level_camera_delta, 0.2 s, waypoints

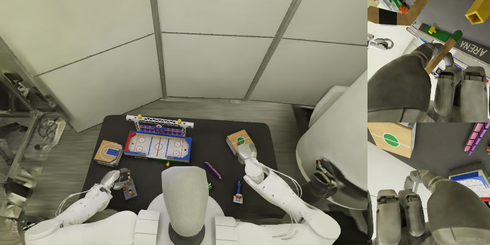R 334 1105 530, 9 87 49, -14 50 -85, 0, tips -41 -88 188, -40 -90 189, -28 -73 99, -8 -77 94, 10 -84 84. L -283 1218 412, 68 68 27, -33 -5 94, 8, tips -44 84 189, -44 100 187, -28 77 99, -7 79 94, 11 85 83. Camera 1320, 2 84 54, 100 -2 0

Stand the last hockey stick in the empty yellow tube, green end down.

R500500500500500500500i500500500r500500500 L484507490497491492492r500500500
